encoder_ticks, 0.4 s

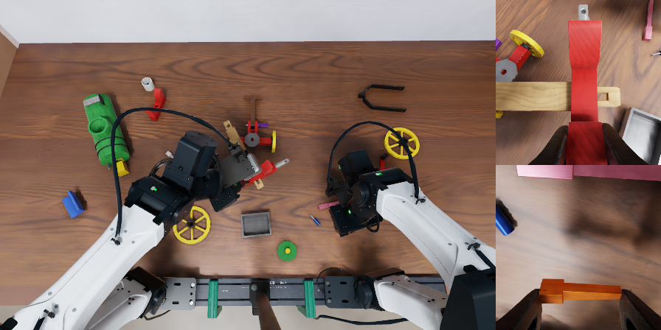R joints 13 81 38 -56 0 -5, 159 -218 51, -14 -3 -99, 28 -96 -1, 46. L joints -28 70 45 -29 22 26, 243 44 172, 31 -59 -75, -89 -45 -1, 20. Camera 56 27 794, 34 0 -94, 0 -100 0
2193,2965,2484,1407,2046,1996,46,1733,2841,2564,1720,2303,2348,20

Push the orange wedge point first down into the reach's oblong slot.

2289,2841,2412,1518,2179,2142,30,1733,2841,2564,1720,2303,2348,5
